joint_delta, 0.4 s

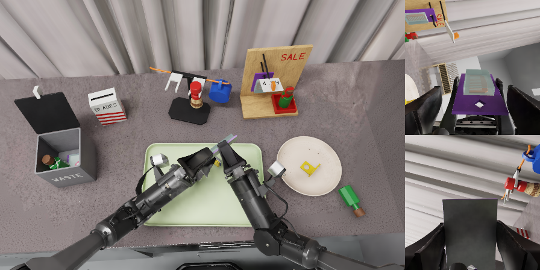R joints 58 71 -34 37 -55 46, 295 -59 239, 88 42 22, 29 -10 -95, 56. L joints -37 81 -38 22 -56 -97, 278 -21 225, 52 -82 24, -28 10 96, 77. Camera 17 -8 848, 46 0 -89, -3 -100 -2

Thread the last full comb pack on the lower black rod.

R500500500500500500489 L494499489499511503501
